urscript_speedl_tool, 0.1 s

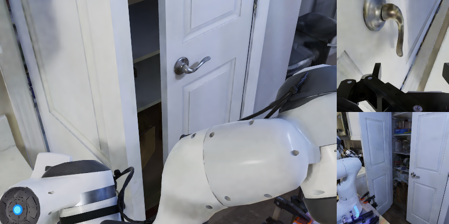R -218 756 629, 2 72 70, -76 46 -46, 88. Camera 851, 0 63 77, 100 0 0

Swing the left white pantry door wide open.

halt
